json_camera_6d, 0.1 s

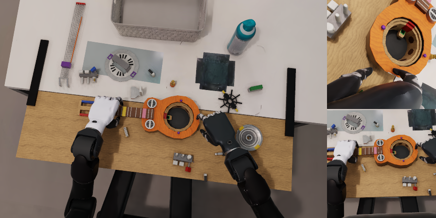R 127 56 996, -44 0 90, -34 -93 -17, 37, tips -16 91 168, -16 151 178, -33 104 137, -39 104 115, -53 104 115. L -153 11 1007, 50 21 84, 26 -96 8, 40, tips 42 103 149, 42 168 146, 50 116 106, 63 116 91, 86 113 82. Camera 1038, 0 -20 -98
{"right": {"position": [0.127, 0.056, 0.996], "rotation": [-0.829, 0.380, -0.411, -0.341, -0.925, -0.167], "gripper": 0.037, "thumb": [-0.016, 0.091, 0.168], "index": [-0.016, 0.151, 0.178], "middle": [-0.033, 0.104, 0.137], "ring": [-0.039, 0.104, 0.115], "little": [-0.053, 0.104, 0.115]}, "left": {"position": [-0.153, 0.011, 1.007], "rotation": [-0.827, -0.176, 0.534, 0.259, -0.962, 0.084], "gripper": 0.040, "thumb": [0.042, 0.103, 0.149], "index": [0.042, 0.168, 0.146], "middle": [0.050, 0.116, 0.106], "ring": [0.063, 0.116, 0.091], "little": [0.086, 0.113, 0.082]}}

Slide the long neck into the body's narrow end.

{"right": {"position": [0.129, 0.075, 1.019], "rotation": [-0.837, 0.351, -0.421, -0.349, -0.933, -0.085], "gripper": 0.042, "thumb": [-0.016, 0.092, 0.168], "index": [-0.016, 0.150, 0.178], "middle": [-0.033, 0.104, 0.137], "ring": [-0.039, 0.104, 0.115], "little": [-0.053, 0.104, 0.115]}, "left": {"position": [-0.157, 0.008, 0.993], "rotation": [-0.828, -0.167, 0.535, 0.249, -0.965, 0.086], "gripper": 0.045, "thumb": [0.042, 0.104, 0.149], "index": [0.042, 0.167, 0.146], "middle": [0.050, 0.116, 0.106], "ring": [0.063, 0.116, 0.091], "little": [0.086, 0.113, 0.082]}}
